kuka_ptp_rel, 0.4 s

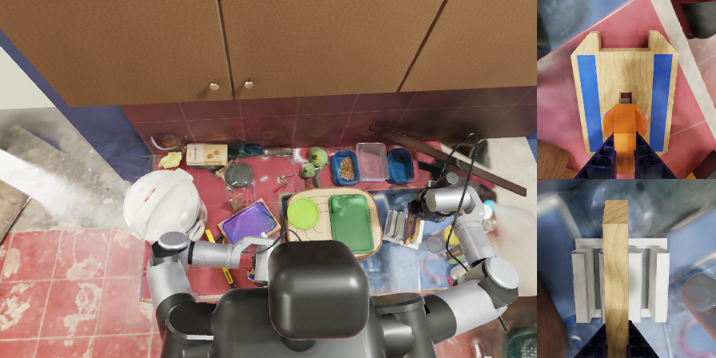R joints -26 -69 26 -73 -71 67 -66, 364 -510 98, 18 -8 -98, -37 -93 0, 14. L joints -55 34 -82 -115 45 86 112, 206 60 54, 1 0 -100, -87 49 -1, 14. Camera 8 49 1307, 41 -2 -91, -5 -100 -1

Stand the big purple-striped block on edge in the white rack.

R: PTP_REL {A1 -2.16, A2 4.40, A3 1.74, A4 6.92, A5 1.11, A6 -1.67, A7 -3.41}
R: GRIP(0.1)
L: PTP_REL {A1 0.98, A2 -0.75, A3 -1.10, A4 2.54, A5 -1.42, A6 -1.95, A7 0.80}
L: GRIP(0.0)
